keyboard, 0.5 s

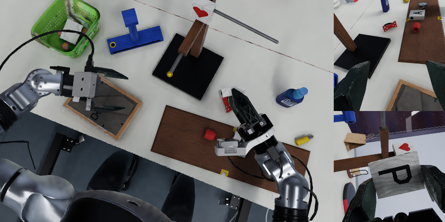R 132 607 152, -52 -15 84, -7 -97 -21, 56. L -103 694 178, 93 37 -3, -10 16 -98, 63. Camera 833, 0 98 19, 100 0 0

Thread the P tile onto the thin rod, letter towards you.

R> d48 r25 w17 k4 e15 j3 x11 L> f1
